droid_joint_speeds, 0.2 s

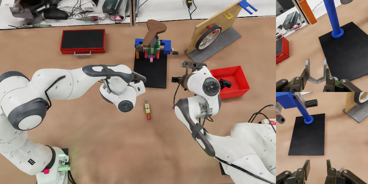R joints -10 -58 64 -158 56 143 19, 340 -222 273, 54 11 -83, -8 -98 -18, 38. L joints -38 18 -22 -125 91 136 -99, 434 44 174, 78 -8 -62, -36 -86 -35, 39. Camera -164 24 1267, 41 -2 -91, -6 -100 -1

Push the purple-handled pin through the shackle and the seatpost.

[-0.06, -0.10, 0.42, -0.01, -0.02, -0.09, 0.55, 0.57, -0.05, 0.09, 0.03, 0.10, 0.91, 0.01, -0.85, 1.00]
